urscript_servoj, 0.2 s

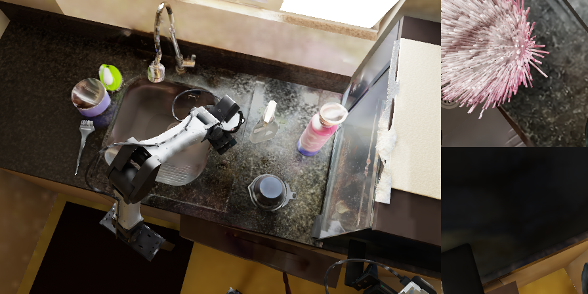R joints -52 70 75 -53 -41 -33, 272 -402 298, 82 0 -57, -3 -100 -4, 98. L joints -9 110 80 -44 -5 11, 417 178 61, 28 4 -96, -32 -94 -13, 93. Camera 79 -62 1118, 27 19 -94, 56 -83 0
servoj([-0.9125, 1.2166, 1.3094, -0.9325, -0.7115, -0.5771]) # right
rq_move(0) # right
servoj([-0.1579, 1.9210, 1.3931, -0.7596, -0.0817, 0.1936]) # left
rq_move(12) # left

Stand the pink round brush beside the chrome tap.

servoj([-0.1868, 1.7663, 1.0851, -0.3057, -0.1411, 0.0471]) # left
rq_move(10) # left
